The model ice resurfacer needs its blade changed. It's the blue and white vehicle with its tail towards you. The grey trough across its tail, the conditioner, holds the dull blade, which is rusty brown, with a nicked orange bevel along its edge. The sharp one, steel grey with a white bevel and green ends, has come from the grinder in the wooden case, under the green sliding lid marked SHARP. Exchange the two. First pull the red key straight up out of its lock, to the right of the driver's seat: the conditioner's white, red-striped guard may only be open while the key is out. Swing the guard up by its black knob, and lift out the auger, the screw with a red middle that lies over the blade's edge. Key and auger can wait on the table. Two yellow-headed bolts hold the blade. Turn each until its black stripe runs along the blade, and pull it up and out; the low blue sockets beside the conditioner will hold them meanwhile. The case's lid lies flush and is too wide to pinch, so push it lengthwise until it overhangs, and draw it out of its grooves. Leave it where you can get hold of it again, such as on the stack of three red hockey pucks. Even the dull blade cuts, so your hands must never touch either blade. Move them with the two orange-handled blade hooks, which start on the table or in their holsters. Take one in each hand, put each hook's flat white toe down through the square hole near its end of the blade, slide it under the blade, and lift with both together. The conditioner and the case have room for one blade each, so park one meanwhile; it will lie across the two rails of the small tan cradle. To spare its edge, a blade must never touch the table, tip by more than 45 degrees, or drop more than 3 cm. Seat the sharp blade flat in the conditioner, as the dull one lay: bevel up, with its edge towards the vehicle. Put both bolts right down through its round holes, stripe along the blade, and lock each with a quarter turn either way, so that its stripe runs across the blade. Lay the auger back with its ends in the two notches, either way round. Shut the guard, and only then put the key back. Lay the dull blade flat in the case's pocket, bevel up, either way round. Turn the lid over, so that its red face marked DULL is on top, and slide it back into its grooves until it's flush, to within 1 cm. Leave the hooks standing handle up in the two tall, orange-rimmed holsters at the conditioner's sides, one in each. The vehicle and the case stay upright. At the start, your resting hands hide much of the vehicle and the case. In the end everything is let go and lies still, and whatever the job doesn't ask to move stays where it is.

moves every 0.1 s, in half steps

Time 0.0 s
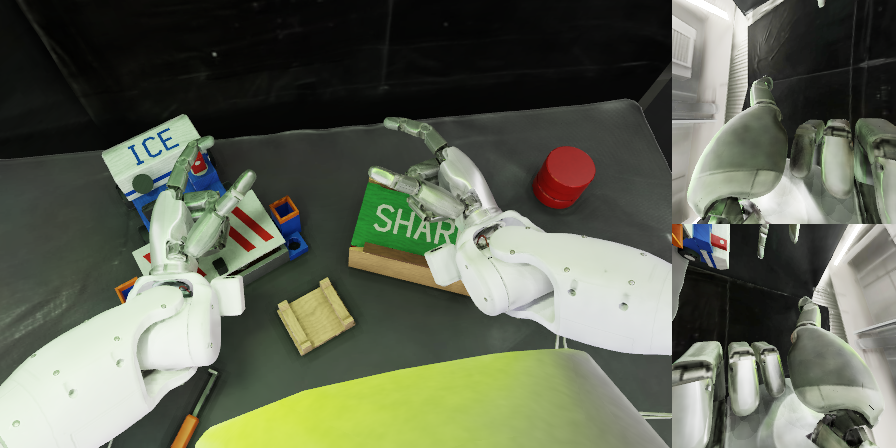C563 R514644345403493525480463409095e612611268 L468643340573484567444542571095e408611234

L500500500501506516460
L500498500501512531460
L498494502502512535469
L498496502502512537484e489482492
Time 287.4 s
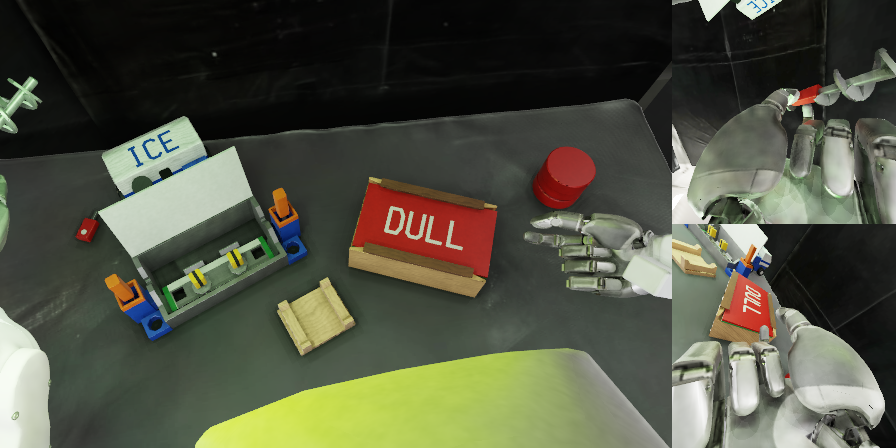C563 R566661327404504527498400506026e634582250 L416606320479560577433434534014e423642202

L593588573490530498490e481484519
L597600565488528500490e478482521
L595612552488528502490e478480521
L587624537486526502490e479480519
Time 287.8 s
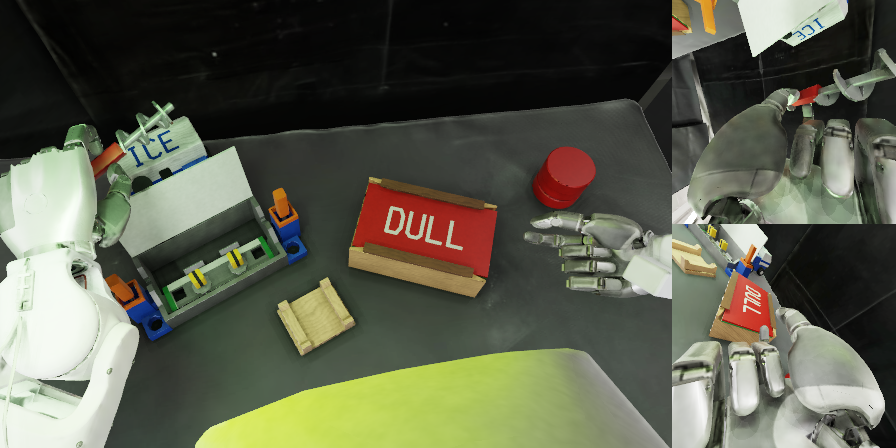C563 R566661327404504527498400506026e634582250 L437629333496568574443438554014e419638206

L577632523483522503490e479480519
L564632507485520506490e479480517
L548630494485518508490e480480513
L531618485485514508490e484482511
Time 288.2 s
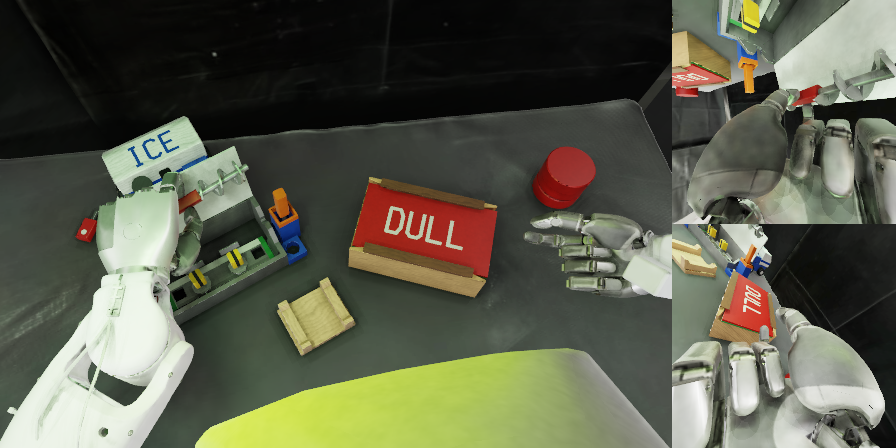C563 R566661327404504527498400506026e634582250 L450658333503576565454443569014e415634210

L517604481487512506490e487484508
L508586479491510507490e487486506
L503560482493506505490e491490505
L500534490e496494501
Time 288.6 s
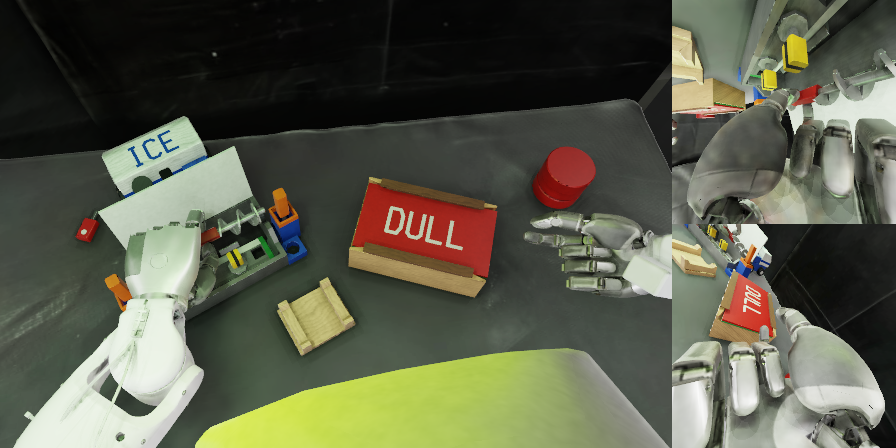C563 R566661327404504527498400506026e634582250 L452675329503581559461447575014e412631211

L499512496e498498500
hold
hold
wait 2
L500512500
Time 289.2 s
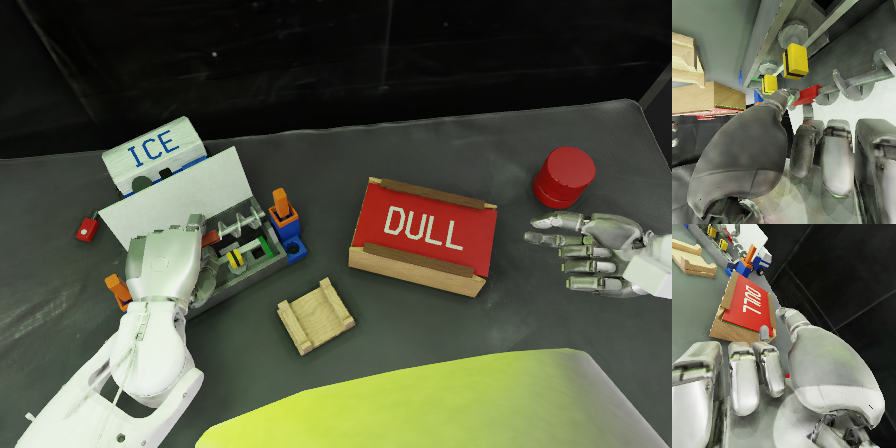C563 R566661327404504527498400506026e634582250 L451676329503581559461447575014e412631211

L500524500
L502522498
L500520500500500498490
L498522500
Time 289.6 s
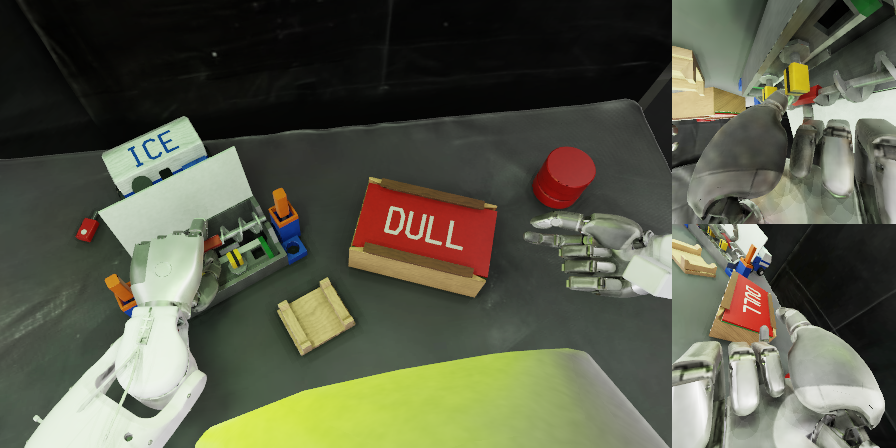C563 R566661327404504527498400506026e634582250 L451680329504580560461447575013e414632211

L500518498
L500514498
L498508500
L498506500500498500490
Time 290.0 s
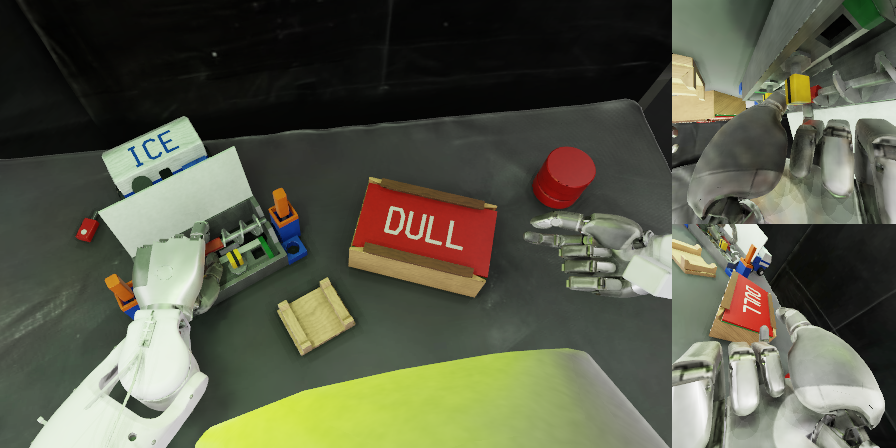C563 R566661327404504527498400506026e634582250 L451682329505580560460447575013e414633211

L498506500500498500514
L498504500500500500513
L500500500500500500510
L500500500
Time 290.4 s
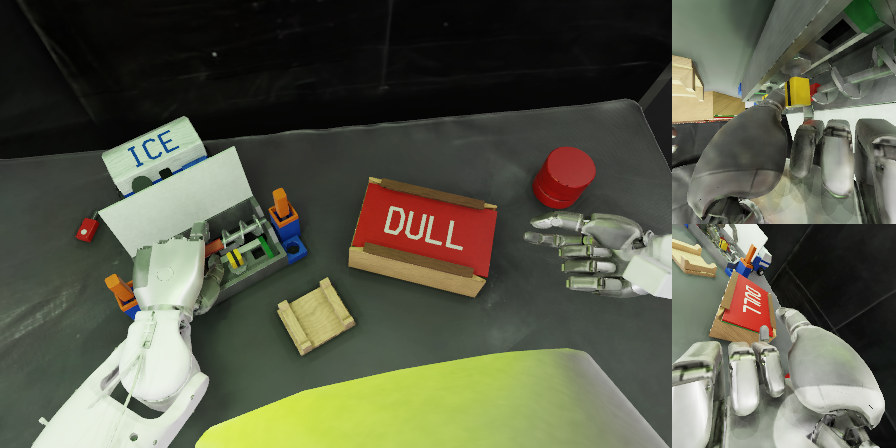C563 R566661327404504527498400506026e634582250 L451683329504580560460447574021e415633211

hold
hold
L501496496
L501490494
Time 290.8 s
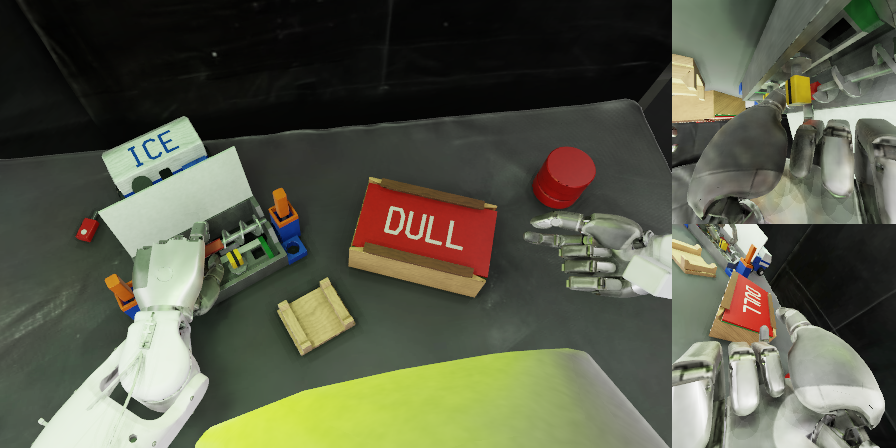C563 R566661327404504527498400506026e634582250 L451682329504580560460447574021e414633211

L499480494
L497472491
L496466487
L496460485
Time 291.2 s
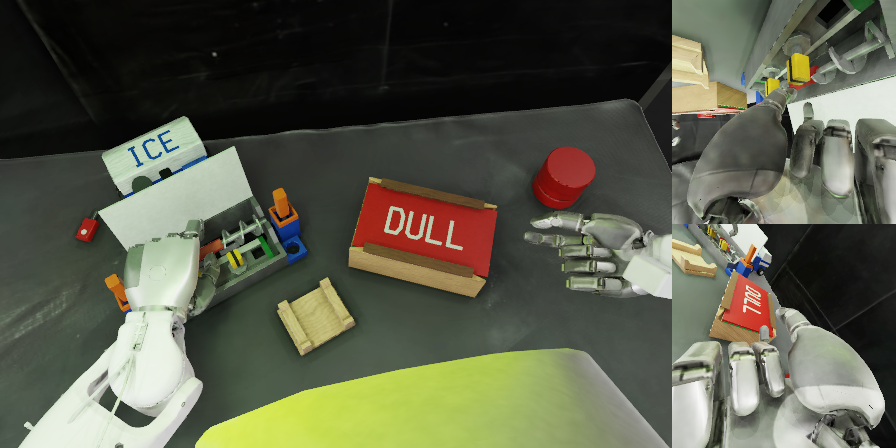C563 R566661327404504527498400506026e634582250 L451675326505580560460447574021e411630209

L497458491500500500515
L498456498500500500515
L497432520489512496508e488484508
L495406540479524490500e485476526
